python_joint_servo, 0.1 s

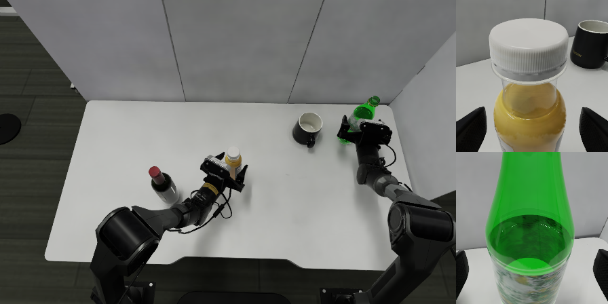R joints -7 120 -62 0 -37 -3, 546 -381 144, 96 -12 -27, -12 -99 0, 101. L joints -40 113 -45 -15 -45 7, 397 29 118, 82 -45 -35, -48 -88 0, 77. Camera 56 21 942, 42 3 -91, 4 -100 -1
right.servo_j([-0.118, 2.102, -1.076, 0.007, -0.639, -0.048])
right.gripper.move(0.101)
left.servo_j([-0.690, 1.979, -0.788, -0.257, -0.789, 0.127])
left.gripper.move(0.077)

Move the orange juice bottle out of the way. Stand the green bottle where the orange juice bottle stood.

right.servo_j([-0.115, 2.154, -1.148, 0.006, -0.600, -0.042])
right.gripper.move(0.084)
left.servo_j([-0.673, 2.014, -0.834, -0.235, -0.760, 0.131])
left.gripper.move(0.072)
